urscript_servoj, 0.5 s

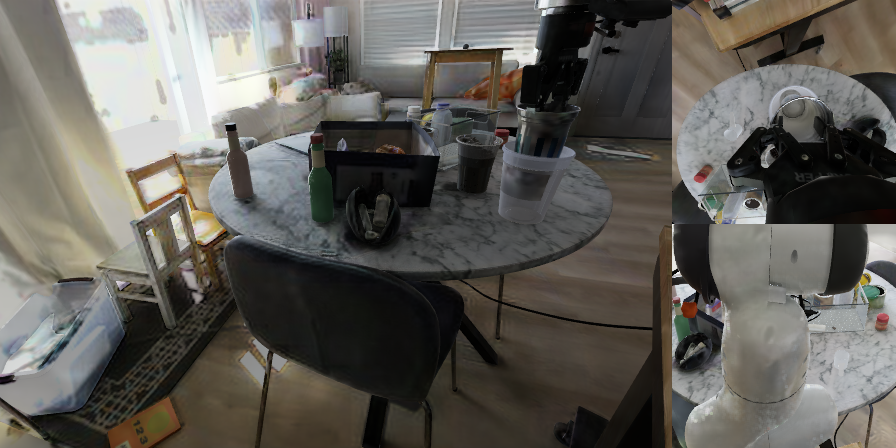R joints -3 -17 -15 -152 -7 135 6, 382 -124 189, -3 -1 -100, 34 94 -2, 59. Camera 271 570 332, 58 -65 -49, -76 -64 -4
servoj([-0.0573, -0.2931, -0.2574, -2.6470, -0.1167, 2.3554, 0.1079])
rq_move(86)

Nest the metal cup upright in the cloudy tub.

servoj([-0.0414, -0.1697, -0.2835, -2.7031, -0.0807, 2.5553, 0.0701])
rq_move(53)
